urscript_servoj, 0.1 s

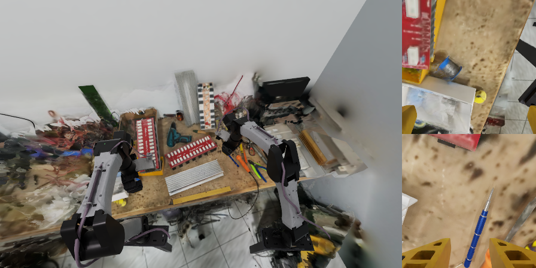R joints 27 131 112 -65 -5 -22, 413 -86 75, 6 14 -99, 76 -65 -5, 32. L joints 10 72 67 -82 1 76, 197 346 185, 6 1 -100, -90 -42 -5, 94. Camera -103 52 866, 62 2 -78, 2 -100 0
servoj([0.4656, 2.2789, 1.9577, -1.1421, -0.0862, -0.3899]) # right
rq_move(169) # right
servoj([0.1772, 1.2567, 1.1730, -1.4351, 0.0088, 1.3185]) # left
rq_move(1) # left

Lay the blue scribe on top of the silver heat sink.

servoj([0.4647, 2.3082, 1.9354, -1.1126, -0.0215, -0.1959]) # right
rq_move(178) # right
servoj([0.1773, 1.2500, 1.1691, -1.4474, 0.0181, 1.3445]) # left
